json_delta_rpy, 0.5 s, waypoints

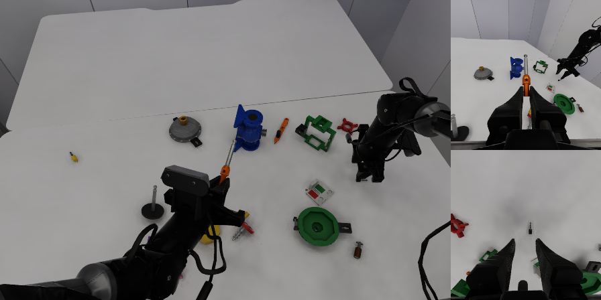R 407 -328 48, 6 -3 -100, -99 13 -7, 36. L 317 19 181, 79 -51 -35, -49 -86 17, 9. Camera 14 44 688, 60 -6 -80, -10 -99 0

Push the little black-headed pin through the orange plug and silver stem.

{"right": {"position": {"x": -8.9, "y": 0.0, "z": -5.7}, "rotation": {"roll": 1.9, "pitch": 3.6, "yaw": -0.9}, "grip": 0.38}, "left": {"position": {"x": 0.0, "y": 0.0, "z": 0.1}, "rotation": {"roll": 0.0, "pitch": 0.1, "yaw": -0.1}, "grip": 0.00}}
